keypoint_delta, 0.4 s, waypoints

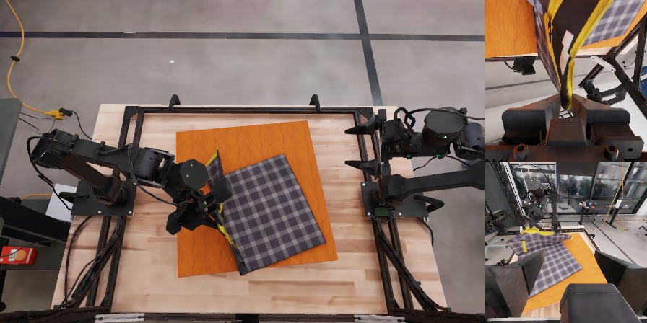R 261 650 330, -94 33 13, 13 0 99, 80. L -65 759 167, 58 68 -44, 81 -42 42, 12. Camera 1024, 0 91 41, 100 0 0

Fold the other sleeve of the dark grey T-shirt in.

R500501500500499500501500500 L450520480490505495510495505
